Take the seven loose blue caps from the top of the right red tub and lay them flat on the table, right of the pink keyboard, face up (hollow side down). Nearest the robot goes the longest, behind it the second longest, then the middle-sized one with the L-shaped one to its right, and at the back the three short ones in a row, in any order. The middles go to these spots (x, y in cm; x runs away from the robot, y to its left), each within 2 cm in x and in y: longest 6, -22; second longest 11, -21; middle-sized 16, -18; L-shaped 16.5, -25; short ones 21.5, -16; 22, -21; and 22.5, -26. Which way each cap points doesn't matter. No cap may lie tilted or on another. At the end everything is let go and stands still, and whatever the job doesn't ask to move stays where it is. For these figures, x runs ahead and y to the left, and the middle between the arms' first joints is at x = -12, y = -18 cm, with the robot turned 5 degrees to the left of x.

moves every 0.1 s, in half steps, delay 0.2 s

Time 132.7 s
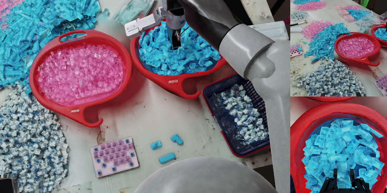C573 R521743371499600500478500598027e563653308 L398703263513559579599498485070e433666145

R500508498500502500500
R500514498
R500518498
R500518500
R498514500
R498512500
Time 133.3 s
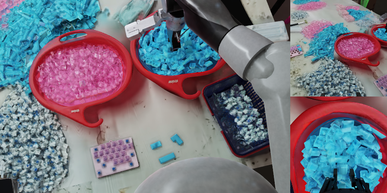C573 R521746371500600500479500598027e563654308 L398703263513559579599498485070e433666145

R500506500500502500495
R500502500500502500495
R500500502500500500494
R500500502500500500494
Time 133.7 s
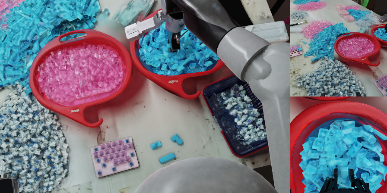C573 R521747371500600500480500598023e562656308 L398703263513559579599498485070e433666145

R500502500500500500494
R500502498500500500494
R500500500500500500494
R502500500500502500495
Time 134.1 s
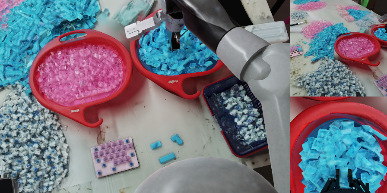C573 R520747371500600500479500598017e562656308 L398703263513559579599498485070e433666145

R502500500500502500495
R500486500500500500507
R500474500
R499454484
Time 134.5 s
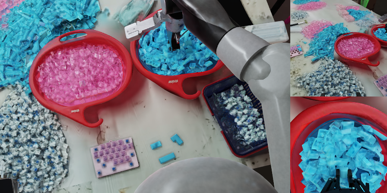C573 R520747370500600500480500598017e563654308 L398703263513559579599498485070e433666145

R500444463
R496434434500494500500
R494430413502488500500
R494428405502486502500
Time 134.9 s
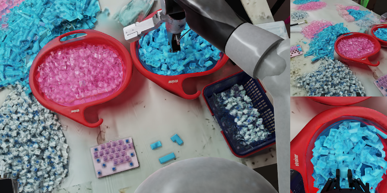C573 R520738362501600499479501598017e570645307 L398703263513559579599498485070e433666145

R496428405502486502500
R494430405502486500500
R492430404500486500500
R494432405502486502500
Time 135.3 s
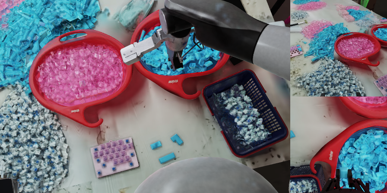C573 R519725342501600499469501595017e581631303 L398703263513559579599498485070e433666145

R494432405502486502500
R498456444502490500500e515462477
R499482485e501480488
hold
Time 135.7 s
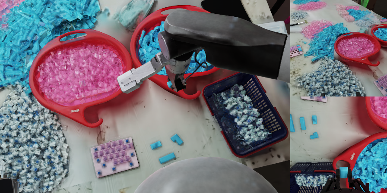C573 R517713325500600499461500592017e587623298 L398703263513559579599498485070e433666145

hold
hold
R500506500e502504502
R502524498500492500500e502518509
R505548495498482498500e506536520
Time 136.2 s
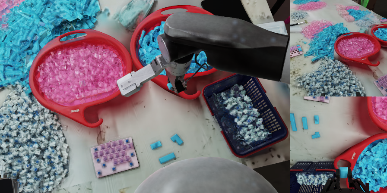C573 R518713325500600500460500592017e587623298 L398703263513559579599498485070e433666145

R508570491497474497500e509554526
R510590484496468499500e512570529
R513602476496464499500e516582528
R513610468494462499500e517592524
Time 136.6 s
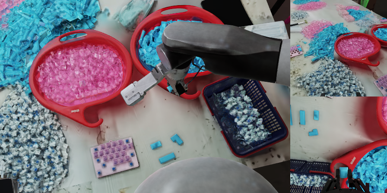C573 R519725325501600502444499583017e589632301 L398703263513559579599498485070e433666145

R513612460494460501500e518596520
R516610454494460501500e522598511
R516602452494462501500e523594505
R517594450494466501500e523588499
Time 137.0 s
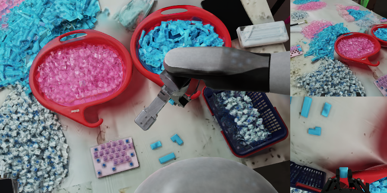C573 R521746321501600502422500562017e592649305 L398703263513559579599498485070e433666145

R517582450496470501500e522578492
R516566454496476501500e521564490
R514548464496482501500e516548491
R509530477498490500500e510528494
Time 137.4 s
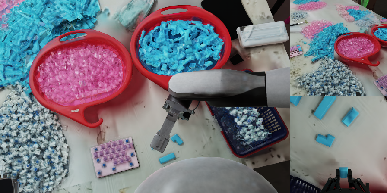C573 R524762313500600501410500543017e596663305 L398703263513559579599498485070e433666145

R504514489e503512497
R501504496
hold
hold
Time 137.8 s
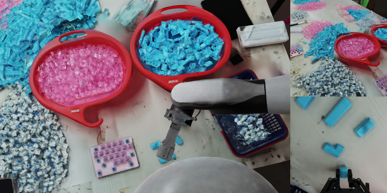C573 R525766310500600500408500539017e597668304 L398703263513559579599498485070e433666145

hold
R500506498
R500510500
R500512500
R502510500e491486504
R502506500500500500514e493484505
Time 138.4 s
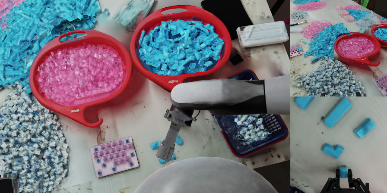C573 R525767310500600500408500539017e597668304 L398703263513559579599498485070e433666145

R501498506502500500510
R499498504500500500506
hold
hold
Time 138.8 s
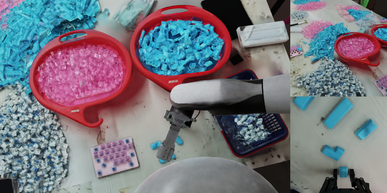C573 R525768309500600499408500539027e596667304 L398703263513559579599498485070e433666145

hold
R502486500
R502474500
R500450502
R499432504e508448500
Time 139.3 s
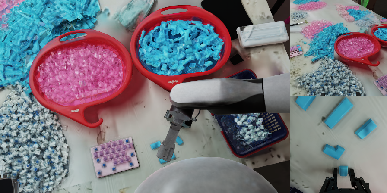C573 R525766309500600499408501538027e596664304 L398703263513559579599498485070e433666145

R497422505e506436499
R500422508
R498430526
R492438545
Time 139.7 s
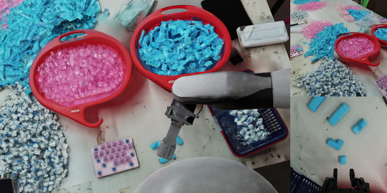C573 R525752309501600499408501539027e597656304 L398703263513559579599498485070e433666145

R488438577504518501500e482446500
R484436595502534500500e471442502
R484432611504540499500
R485436607504540501500
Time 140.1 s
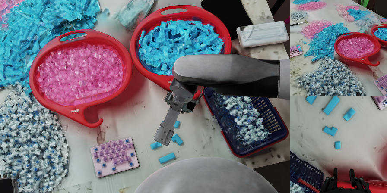C573 R523739322500600498413501549027e596648304 L398703263513559579599498485070e433666145

R482436603504540501500
R482436601502540500500e442456502
R487460561502522500500e459462499
R498482528504506499500
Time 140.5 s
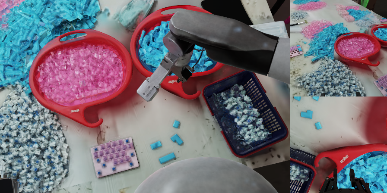C573 R520727341499600498431501572027e589643305 L398703263513559579599498485070e433666145

hold
hold
hold
hold
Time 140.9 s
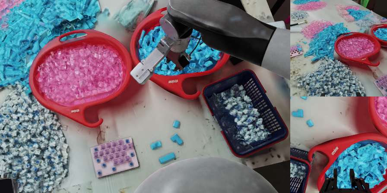C573 R520725345500600500433500574027e585640305 L398703263513559579599498485070e433666145

R508514510498508500500e498504502
R527546536496530501500e489512506
R553576569496554501500e480522508
R577586590498564498500e475528511
R583572591503558495500e474528509
R561546566506540493500e480520506
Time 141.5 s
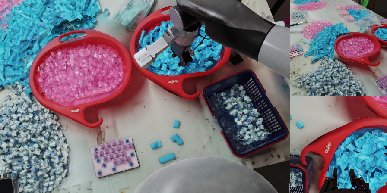C573 R528737357497600497460502592027e583642306 L398703263513559579599498485070e433666145

R528520531505516497500e491508502
R505506507
R500500500
hold
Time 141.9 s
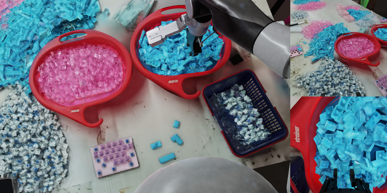C573 R536743365500600500476500597027e580645307 L398703263513559579599498485070e433666145

hold
R498506502
R498512502500502500500
R498518500
R500518500
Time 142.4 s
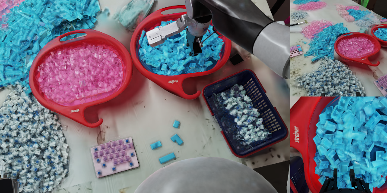C573 R536744366499600500477500597027e580646307 L398703263513559579599498485070e433666145

R500516500
R500514500e505520503
R498508500500500500495e506518501
R498504498498502500495
